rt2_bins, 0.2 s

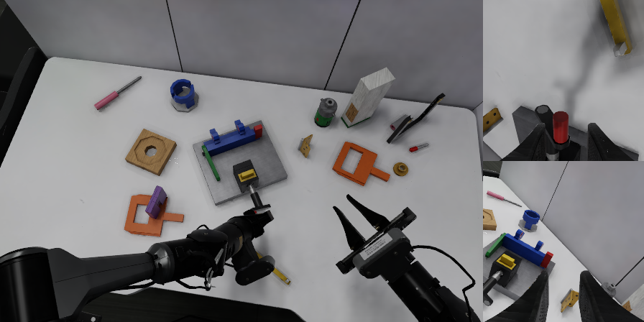R 292 -193 267, 74 65 -20, 66 -63 40, 21. L 280 -37 88, 46 -26 -85, -45 75 -48, 29. Camera 101 -46 870, 38 6 -92, 16 -99 0

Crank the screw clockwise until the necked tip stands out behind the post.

0 128 128 128 128 128 128 202 130 126 122 128 128 128 179
